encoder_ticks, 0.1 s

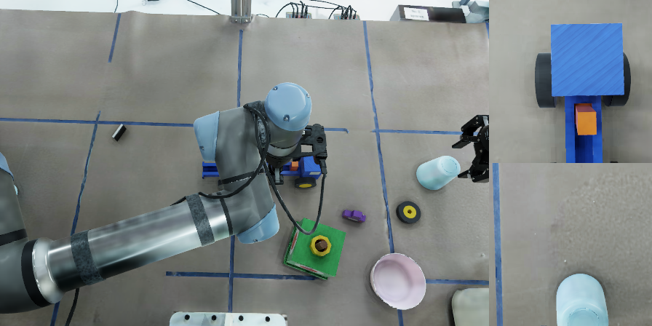R joints 57 -89 104 -77 125 133, 469 -531 118, 0 0 -100, -100 2 0, 70. L joints -27 -157 -59 -98 -108 16, 462 -95 55, 1 0 -100, -100 -5 -1, 51. Camera 195 -22 807, 35 0 -94, 2 -100 1
2702,1032,3235,1175,3475,3561,70,1738,263,1372,938,819,2233,51

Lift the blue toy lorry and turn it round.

2702,1032,3235,1175,3475,3561,69,1740,262,1381,931,820,2231,50
